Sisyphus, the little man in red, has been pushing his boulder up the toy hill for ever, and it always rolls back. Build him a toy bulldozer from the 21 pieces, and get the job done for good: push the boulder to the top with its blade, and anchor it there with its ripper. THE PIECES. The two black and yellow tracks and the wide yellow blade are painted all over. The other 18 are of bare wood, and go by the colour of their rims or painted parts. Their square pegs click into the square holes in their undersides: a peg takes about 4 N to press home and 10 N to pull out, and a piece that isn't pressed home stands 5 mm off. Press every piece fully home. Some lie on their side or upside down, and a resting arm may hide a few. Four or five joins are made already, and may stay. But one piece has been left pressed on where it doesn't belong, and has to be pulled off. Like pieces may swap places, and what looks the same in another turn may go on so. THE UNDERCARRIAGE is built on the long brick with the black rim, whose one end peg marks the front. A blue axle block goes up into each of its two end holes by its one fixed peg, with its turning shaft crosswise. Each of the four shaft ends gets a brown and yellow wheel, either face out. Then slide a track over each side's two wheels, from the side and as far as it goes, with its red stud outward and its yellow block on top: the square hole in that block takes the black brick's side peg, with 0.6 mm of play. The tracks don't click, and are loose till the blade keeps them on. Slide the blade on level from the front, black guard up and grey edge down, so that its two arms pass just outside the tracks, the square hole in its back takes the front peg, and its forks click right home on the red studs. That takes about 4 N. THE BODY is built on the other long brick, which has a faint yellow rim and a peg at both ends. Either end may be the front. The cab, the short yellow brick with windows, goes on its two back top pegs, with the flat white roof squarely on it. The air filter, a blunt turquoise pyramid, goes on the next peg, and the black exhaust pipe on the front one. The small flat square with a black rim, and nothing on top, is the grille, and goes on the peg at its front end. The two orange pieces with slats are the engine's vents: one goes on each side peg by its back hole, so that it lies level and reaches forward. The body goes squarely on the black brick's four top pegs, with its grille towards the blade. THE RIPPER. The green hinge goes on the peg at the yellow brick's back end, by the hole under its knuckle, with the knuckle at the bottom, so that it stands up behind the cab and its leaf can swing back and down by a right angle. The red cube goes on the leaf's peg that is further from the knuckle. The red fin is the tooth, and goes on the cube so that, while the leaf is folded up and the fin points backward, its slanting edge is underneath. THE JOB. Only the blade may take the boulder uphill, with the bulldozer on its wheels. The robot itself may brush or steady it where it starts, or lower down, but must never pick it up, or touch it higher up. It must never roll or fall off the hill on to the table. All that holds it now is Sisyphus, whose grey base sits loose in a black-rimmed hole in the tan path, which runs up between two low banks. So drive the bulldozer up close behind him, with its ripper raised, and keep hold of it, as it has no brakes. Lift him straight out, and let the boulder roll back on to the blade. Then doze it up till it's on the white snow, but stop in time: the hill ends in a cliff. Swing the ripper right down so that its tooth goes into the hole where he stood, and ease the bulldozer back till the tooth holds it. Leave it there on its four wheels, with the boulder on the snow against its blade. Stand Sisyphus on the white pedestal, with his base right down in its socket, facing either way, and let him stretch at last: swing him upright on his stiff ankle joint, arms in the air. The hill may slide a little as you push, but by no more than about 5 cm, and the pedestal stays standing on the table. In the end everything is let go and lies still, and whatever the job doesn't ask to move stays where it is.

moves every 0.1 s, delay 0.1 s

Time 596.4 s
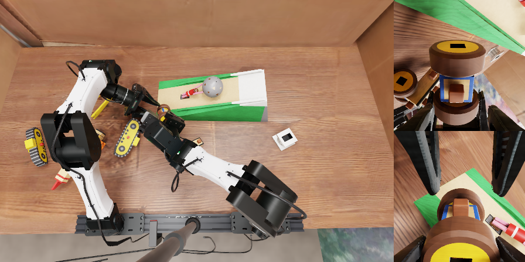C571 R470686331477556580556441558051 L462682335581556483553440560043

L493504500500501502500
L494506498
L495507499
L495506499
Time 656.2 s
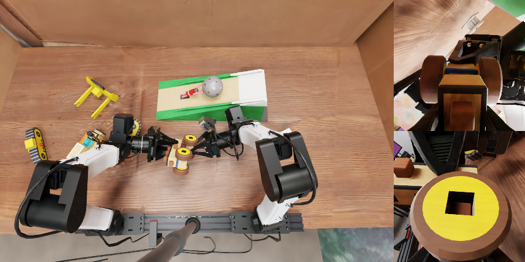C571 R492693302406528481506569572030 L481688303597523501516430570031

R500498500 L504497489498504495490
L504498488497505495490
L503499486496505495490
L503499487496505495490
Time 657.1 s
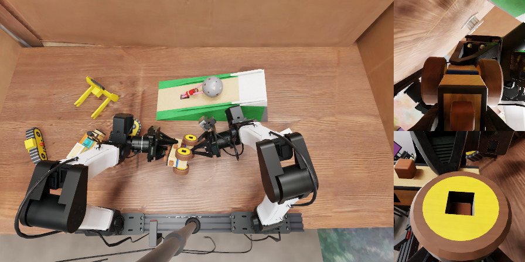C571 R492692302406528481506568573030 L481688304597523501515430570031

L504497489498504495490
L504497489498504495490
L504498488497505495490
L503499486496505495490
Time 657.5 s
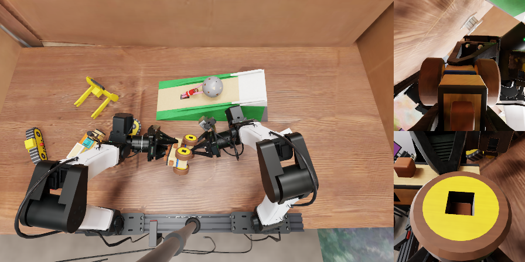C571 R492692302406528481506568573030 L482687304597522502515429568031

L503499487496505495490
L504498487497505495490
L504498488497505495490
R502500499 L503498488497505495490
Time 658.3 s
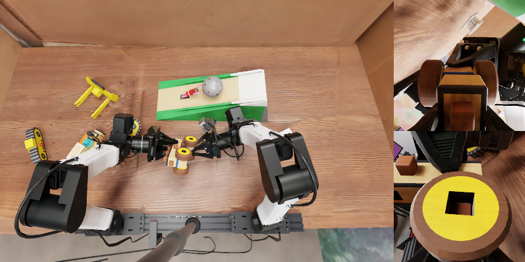C571 R492692300406528479507572569030 L481688304597523501515430569031

R499499508504500500490 L503498488497505495490
R499500508504500500490 L503500486495505495490
R499500506 L503499487496505495490
R499500506 L504498488497505495490
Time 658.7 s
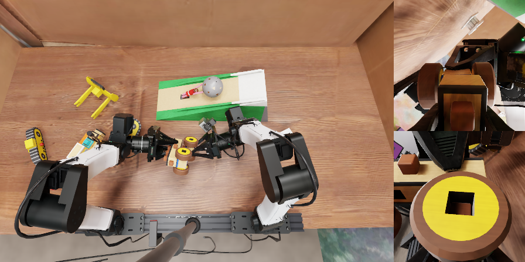C571 R492692300407529479507573568030 L481688304597523501515430570031

R499500506 L504498488498505495490
R499500506 L504498488498505495490
R499500505 L504498488498505495490
R499500506 L504498488497505495490
R499500506 L504498488497505495490
R499500506 L503499489498504495490
R499500506 L503499490498504496490
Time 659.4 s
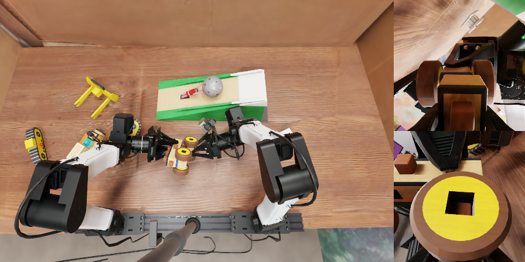C571 R493692300407529479507573568030 L482687303598521500515429569031

R499500506 L503501489497504496490
R499500504 L502501489496503497490
R500501503 L502501489496503497490
R500502501 L502501489496503497490
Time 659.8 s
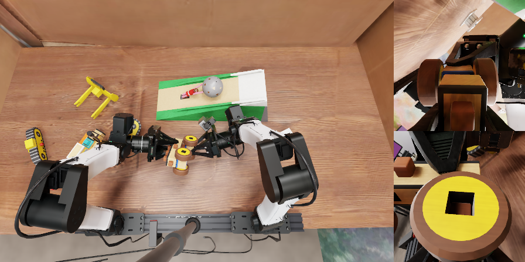C571 R492691301407529479507572569030 L482687303598521500515429568031

R500502501 L502501489496503497490
R500502501 L502501489496503497490
L502502490496503497490
L502501492497503497490
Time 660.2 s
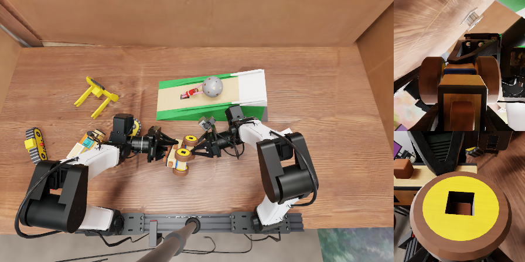C571 R492692301407530479507571570030 L482687303598520500515429569031

L502500493498502498490
L502499494498502498490
L502499494498502498490
L502499494498502498490
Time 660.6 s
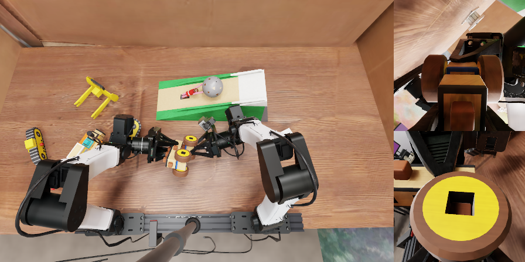C571 R492692301407531479508571570030 L482688302598520499515430570031

L502499494498502498490
L502499494498502498490
L502499494499502498490
L502498494499502498490
L502498495499502498490
L502498495499503498490
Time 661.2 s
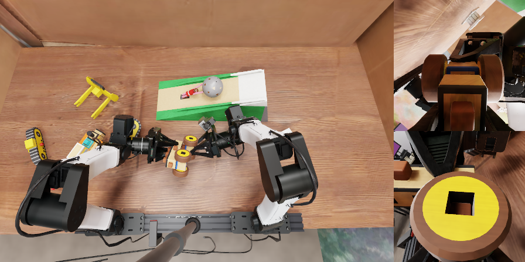C571 R492692301407530479508572569030 L482688302598520500515430570031

L502498495499503498490
R499497499 L502497496499503498490
R499496497 L503497497500502498490
R499496496 L503496497500502498490
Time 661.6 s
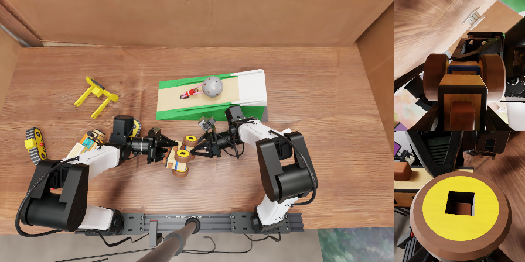C571 R492692301407530479508572569030 L482688302598520499515430570031

R500496496 L503497496499502498490
R499496495 L503497495499503498490
R499495496501499501490 L503497495499503498490
R498496496 L503497495500503498490
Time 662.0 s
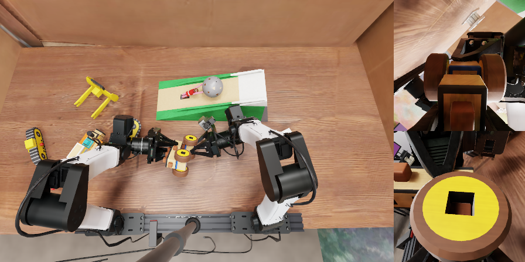C571 R492692301407530479508571570030 L481688302598520500515430570031

R497496496501499502490 L503497496500503498490
R497496494 L503497496500503498490
R497495492 L503497496500503498490
R498492491 L504497495500503498490
R498489491 L504496495500503497490
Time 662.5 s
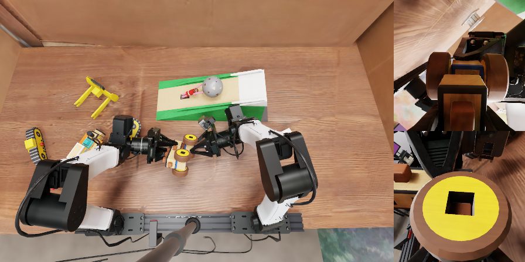C571 R492692302407530480507570571030 L481688302598520500514431571031

R499490494 L504497495500503497490
R499491497 L504497495499503498490
R498495498 L504497495499503498490
R498499499503499502490 L504497496499503498490
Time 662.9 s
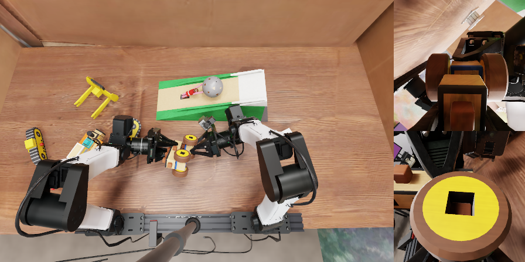C571 R492692301407529479508572569030 L481688302598519500514430570031

R497500496502499502490 L504498496499503499490
R497500493 L504497496500503499490
R498497490 L505497496500503498490
R498494489 L505496496501504498490
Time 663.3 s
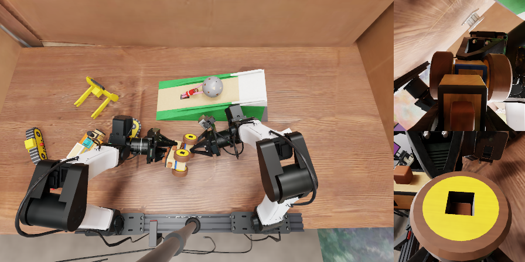C571 R492692302406529481507570572030 L481688302598520500514431571031

R498493491 L505496496500504498490
R499492492 L505496496500504498490
R499494493 L505495497501503498490
R498495495 L505495498502503498490
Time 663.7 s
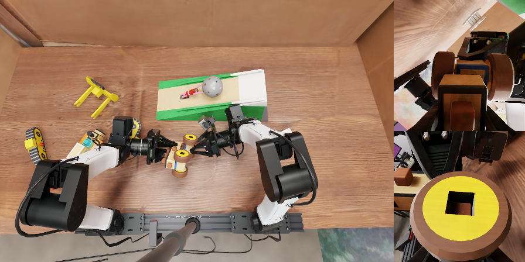C571 R492692302406529480507571570030 L481688301598520500514432572031

R498496495 L505495498502503498490
R498496494 L505495498502503498490
R498496494 L505495498502503498490
R498495494 L505495498502503498490
R498495494 L505495498501503498490
R498496494 L505496498501503498490
R498496494 L505495498501503498490
R498496494 L505495498501503498490
R498496494 L505495498502503498490
R498496494 L505495498502503498490
R498496494 L505495498501503498490
R498496494 L505496498501503498490
R498496494 L505495498501503498490
R498496494 L505496498501503498490
R498496494 L505495498501503498490
R498496495 L505496498501503498490
R498496494 L505496498501503498490
R500498497 L505496498501503498490
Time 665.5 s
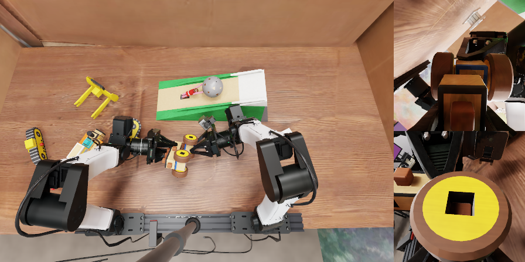C571 R492692302406529480507571570030 L481688301598520500514432572031

R503500499500500500490 L505496498501503498490
R502499495500500499490 L505496498501503498490
R501498492499500498490 L505496498501503498490
R500497488499500497490 L505496498501503498490
R500498487498500496490 L504497498501503499490
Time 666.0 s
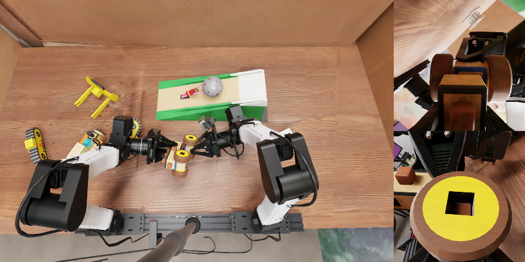C571 R492691301406529480507571570030 L481688301598519499514431571031

R499500487497500496490 L504497499
R499501489497500497490 L504498500
R499501491498499498490 L504498502
R499503494497500498490 L504498502
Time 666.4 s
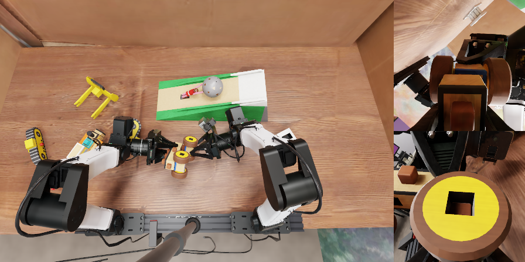C571 R492690300407531481509571570030 L481688300598518498514432572031

R499505496496500498490 L504498502
R499506497496500498490 L504498502
R499506497497500498490 L504498502
R499506497497500498490 L504498502
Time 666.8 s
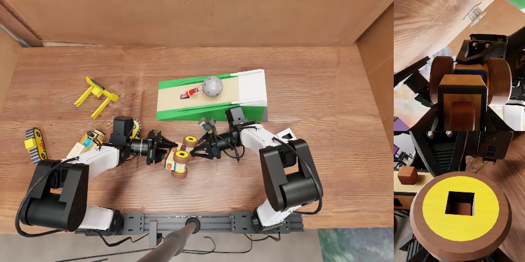C571 R492690300407531481510572569030 L481688300598518498514432572031

R499506497497500498490 L504498502
R499506496497500498490 L503498502
R499505496497500499490 L503497502
R499505495497500499490 L503497501
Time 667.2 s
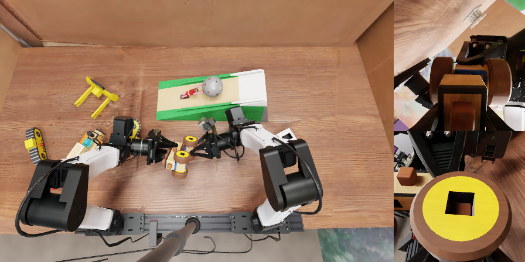C571 R492691300407532481511572569030 L481688301598519498515432572031

R499505495497499499490 L503497501
R499505495497499499490 L503496500
R499504495497499499490 L503496500
R499505495497499499490 L503496500
R499504495497499499490 L503496500
R499504495497499499490 L503496500
R499504495497499499490 L503496500
R501502497499500500490 L503496500
R503500499 L503496500
R502502496 L503496500
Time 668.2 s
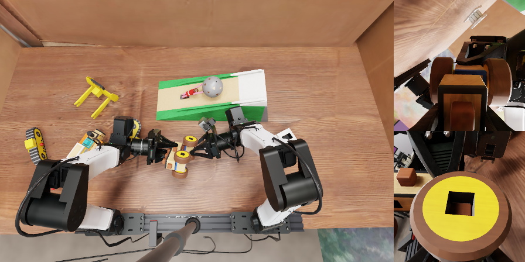C571 R492691300407532482511572569030 L481688301598520498515432571031

R501504494498500499490 L503496501
R500506492497500498490 L502496501
R500507489496499498490 L502496501
R500507489495499498490 L502496501
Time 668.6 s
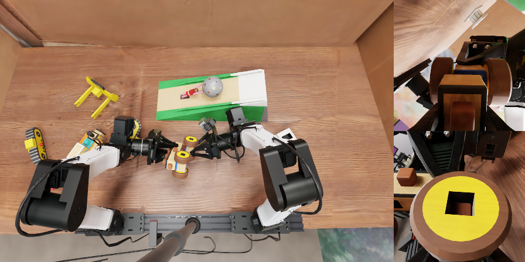C571 R492691300407531482511572569030 L482688300598520498515432572031

R500507490496499498490 L502495501
R499507490496499498490 L502495501
R499505492497500498490 L502495502
R499503494 L502495502
R499502494498500498490 L502495502502501498490
R499502494 L502495502502501498490
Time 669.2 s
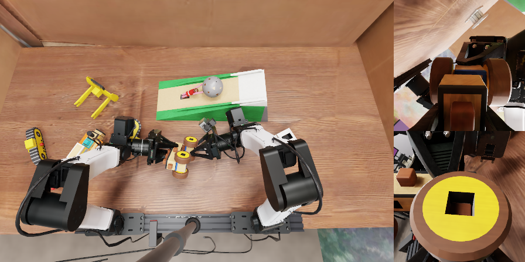C571 R492691300407531482511572568030 L482689300598520498515432572031

R499502494 L502495501
R499503493498499498490 L502495500
R499503492498499498490 L502495500
R499503493 L502496500
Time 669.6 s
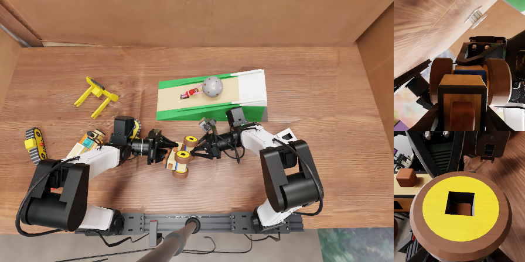C571 R492691300407531483511572568030 L482688301598520498515431571031

R499503493 L502496500
R499503493 L502495500
R499503493 L502496500
R499503493 L502496500
R499503493 L502495500
R499503493 L502496500
R499503493 L502496500
R501502496499499499490 L502496500
R503500499500500500490 L502496500
R502502495499499499490 L502496500
R501505491498499498490 L501496500
R500507489497499498490 L501496500
R500508486496498497490 L501496500
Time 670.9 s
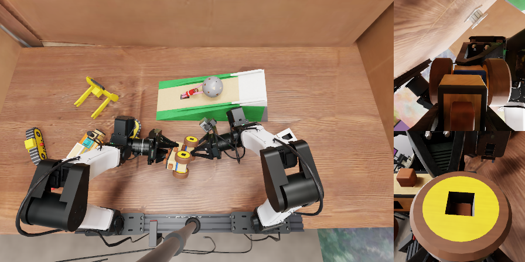C571 R493691300407531482511572568030 L482688301598520498516431571031

R500508485496498497490 L501496500
R500508487496498497490 L501496500
R499508487497498497490 L500496500
R499507491498499497490 L500496500
R499505493498499498490 L500496500
R499504496499500498490 L500496501
R499504496 L500496501
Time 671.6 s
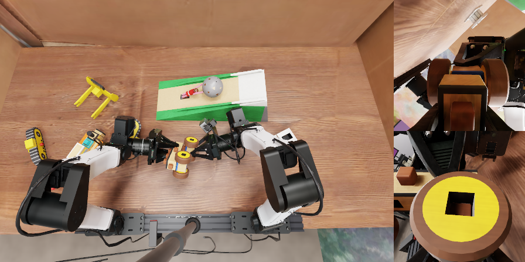C571 R493691299407531482511573568030 L482688301598520498516431571031

R499504495 L500496500
R499503495 L500496500
R499503495 L501496500
R499503495 L500495500
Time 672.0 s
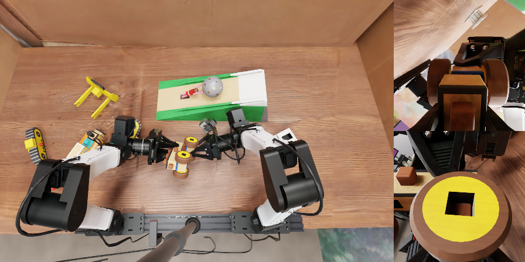C571 R493691299406531483511573568030 L482688301598520498516431571031

R499503495 L500496500
R499503495 L501496500
R499503495 L501496500
R500503495 L500496500
R499503495 L500496500
R499503495 L500496500
R499503495 L501496500
R499503495 L501496500
R499504495 L500496500
R501502497499500499490 L500496500
R502500499500500500490 L501496500
R502503494498500497490 L501496500
R502506490497500495490 L500496500
R502508487495500493490 L500496500
R502510485494499492490 L500497500
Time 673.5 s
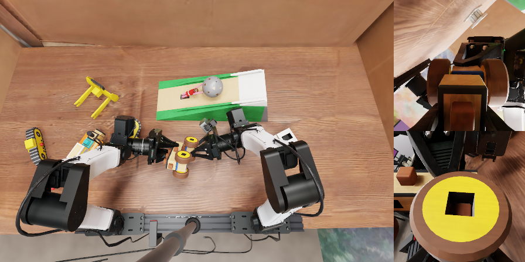C571 R493691299406531483512573568030 L482688301598519498515431571031

R502511486495499493490 L500497501
R501511489497499494490 L500497501
R501506497500500496490 L500498502
R500502504503501498490 L499497502
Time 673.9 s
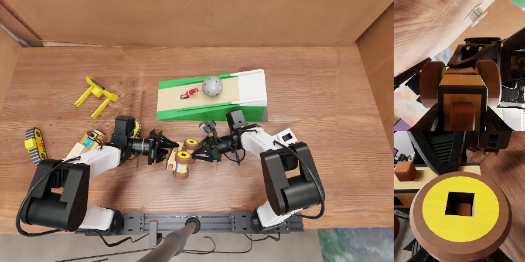C571 R493691297407532481513575565030 L482688300598519497515431571031

R500502504503501498490 L499498501
R500502502 L500498501
R501502500 L500497500
R501502500 L500497499
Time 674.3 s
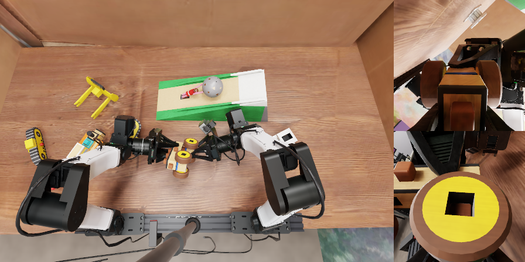C571 R493691298407533482513573567030 L482688301598520498515430570031

R501502500 L500497499
R501502500 L500497499
R501502500 L500497499
R501502500 L500497499
R501502500 L500497499
R501502500 L500497499
R501502500 L500497499
R501502500 L500497499
R501502500 L500497499
R501502500 L500497499
R501503501 L500497499
R501503501 L500497499
R501503501 L500497499
R500502501 L500497499
R499501501500501499490 L500497499
R499502502501500499490 L500497499
R498503501 L500497499
R498502499 L501497499
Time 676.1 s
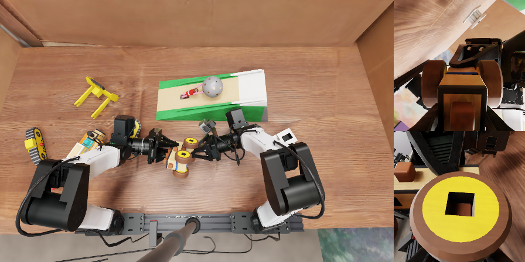C571 R492691299407533483513572568030 L482688301598520498515430570031

R498502497 L501497499
R499497497 L501497498
R499493497 L501497498
R499494501 L501497498
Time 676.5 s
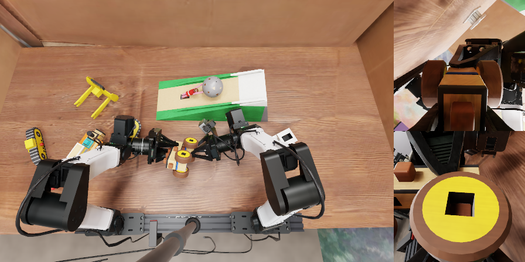C571 R492691299407533483513572568030 L482688301598520498515430570031

R500496505 L501498499
R499502506
R498508507
R498509504
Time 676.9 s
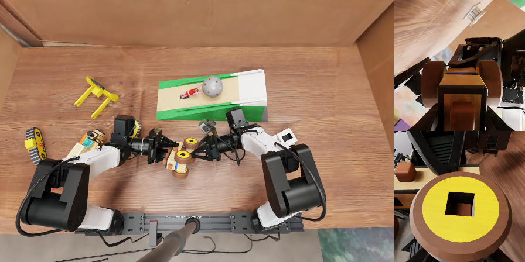C571 R493691298407533482513573567030 L482688301598519498515430570031

R497508499
R498502497 L501497498
R499497495 L502497497
R499495497 L502496497499502498490
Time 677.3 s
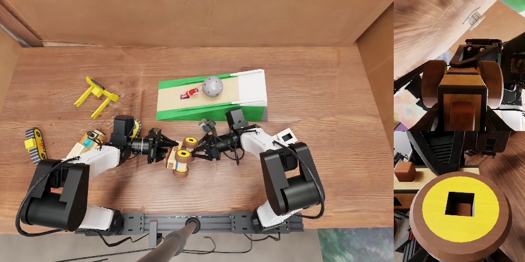C571 R492692299407533483513571569030 L482688302598520499515430570031

R500494500 L502496497499502498490
R499498502 L501498498
R499501506 L501498499
R498503505 L500498499
